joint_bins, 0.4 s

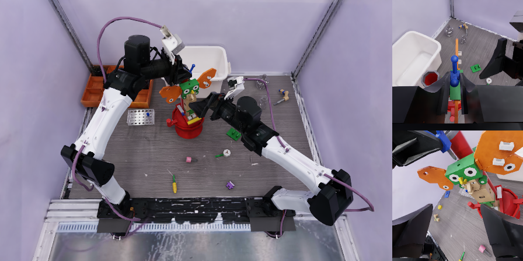R joints 38 70 56 10 -4 35, 306 -16 327, 73 68 -5, 53 -62 -59, 86. L joints -25 96 111 -33 36 11, 381 29 405, 46 -85 -25, -88 -47 0, 16. Camera -171 7 968, 49 -1 -87, -1 -100 0

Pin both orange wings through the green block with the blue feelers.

128 128 129 128 127 129 255 129 125 119 134 129 128 0
